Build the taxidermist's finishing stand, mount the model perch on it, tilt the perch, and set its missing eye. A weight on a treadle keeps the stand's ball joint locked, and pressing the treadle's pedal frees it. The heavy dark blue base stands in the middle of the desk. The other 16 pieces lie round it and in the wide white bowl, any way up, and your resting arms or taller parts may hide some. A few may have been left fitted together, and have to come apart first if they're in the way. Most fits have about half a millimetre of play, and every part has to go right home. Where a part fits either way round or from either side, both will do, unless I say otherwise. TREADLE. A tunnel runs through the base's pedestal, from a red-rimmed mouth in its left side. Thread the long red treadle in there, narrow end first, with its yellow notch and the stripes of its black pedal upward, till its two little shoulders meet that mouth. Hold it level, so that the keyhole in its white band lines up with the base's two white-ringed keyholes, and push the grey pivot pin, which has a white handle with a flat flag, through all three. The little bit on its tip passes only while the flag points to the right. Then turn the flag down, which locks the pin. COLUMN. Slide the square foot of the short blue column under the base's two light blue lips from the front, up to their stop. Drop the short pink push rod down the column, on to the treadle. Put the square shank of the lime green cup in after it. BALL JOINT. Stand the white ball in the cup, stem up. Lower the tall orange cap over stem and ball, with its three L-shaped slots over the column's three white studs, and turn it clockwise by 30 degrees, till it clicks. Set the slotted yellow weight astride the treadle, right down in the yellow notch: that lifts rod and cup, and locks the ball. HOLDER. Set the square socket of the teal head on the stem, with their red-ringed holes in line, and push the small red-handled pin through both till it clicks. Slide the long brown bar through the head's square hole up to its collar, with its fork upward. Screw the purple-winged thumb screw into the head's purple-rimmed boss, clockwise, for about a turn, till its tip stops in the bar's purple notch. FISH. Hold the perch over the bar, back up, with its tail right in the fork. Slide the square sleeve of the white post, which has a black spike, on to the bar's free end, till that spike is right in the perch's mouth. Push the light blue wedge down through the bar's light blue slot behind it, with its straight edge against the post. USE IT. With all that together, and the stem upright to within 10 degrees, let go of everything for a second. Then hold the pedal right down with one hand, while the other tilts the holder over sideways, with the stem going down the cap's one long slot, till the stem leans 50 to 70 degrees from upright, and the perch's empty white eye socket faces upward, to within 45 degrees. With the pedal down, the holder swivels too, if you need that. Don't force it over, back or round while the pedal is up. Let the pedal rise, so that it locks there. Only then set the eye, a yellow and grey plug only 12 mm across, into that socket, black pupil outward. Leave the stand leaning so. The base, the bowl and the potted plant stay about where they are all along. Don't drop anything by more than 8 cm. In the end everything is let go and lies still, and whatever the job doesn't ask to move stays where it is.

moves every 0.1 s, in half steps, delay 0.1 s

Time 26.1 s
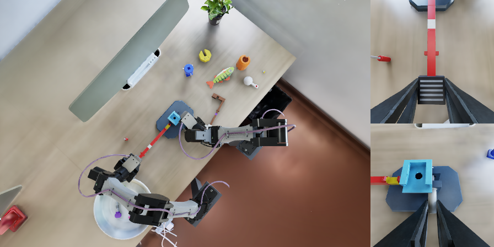C585 R495783279445571545565501576014 L434783228534585539575501433044

R500500500500500500486
R500500500500500500486
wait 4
R500500500506500495509
R500500500513500488500
R500500500519500482500
R501500504523502481500
R503500506529500476500
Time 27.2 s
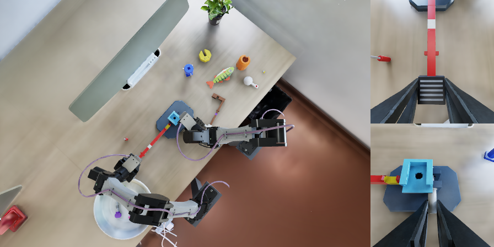C585 R495783279450572548565495576015 L434783228534585539575501433044

R503500506536500472500
R503500506541500467500
R504500507542500466500
R504500507542500466500
R504500507542500466500
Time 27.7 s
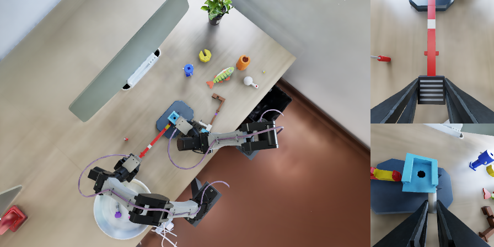C585 R495783279463568563561467572015 L434783228534585539575501433044

R504500507542500466500
R505498509542500466500
R505498509542500466500
R505496509542500466500
R507496507542500466500
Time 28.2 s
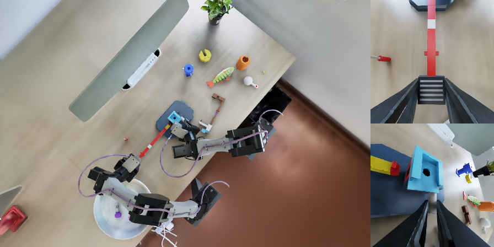C585 R495783279477556580548435559015 L434783228534585539575501433044

R507496507542500466500
R507494507542500466500
R507494507544500465500
R507494507532500476500
R507494507522498485500
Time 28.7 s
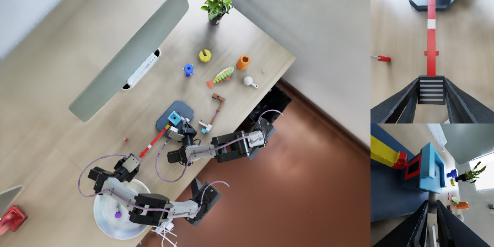C585 R495783279487541590534416543015 L434783228534585539575501433044

R507494504511498495500
R503496503510498496500
R503494503510498496500
R504496504510498496500
R504496504509498497500
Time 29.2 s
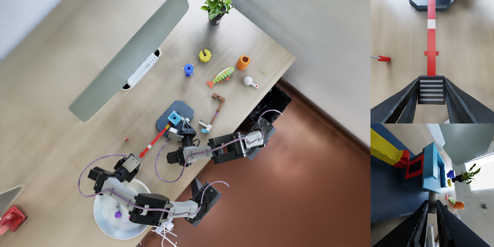C585 R495783279487538592531414540015 L434783228534585539575501433044

R504496504507498496500
R503496503506498497500
R503496503
R503496503
R503496503
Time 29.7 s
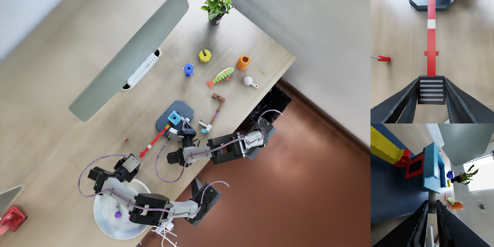C585 R495783279487536592531413538015 L434783228534585539575501433044

R503496503
R503496503
R501496501
hold
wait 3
R501498501501500499521
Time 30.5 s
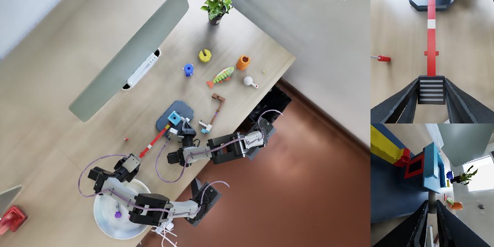C585 R495783279487536593530412538015 L434783228534585539575501433044

R501498501500500500521
R503502500499502499512
R506508497494502497500
R506508497493502498500
R506508497493502498500
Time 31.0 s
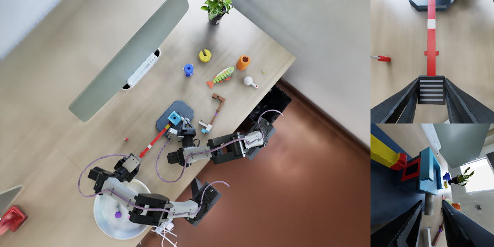C585 R495781280486532594530411535035 L434783228534585539575501433044

R504510499493502498500
R504510499493504498500
R503508500483502511507
R503506500471502522507
R497502500461500534508
R482492495456500544500
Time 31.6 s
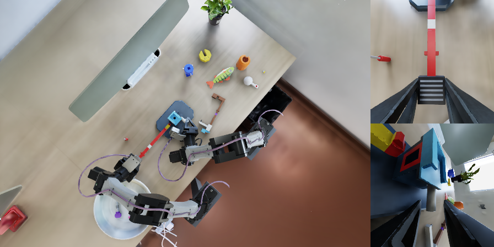C585 R499784281487541590533416543043 L434783228534585539575501433044

R472492491455498548506
R469498488455498548500
R471502489453496547500
R469500488455496548500
R468496489453496549500
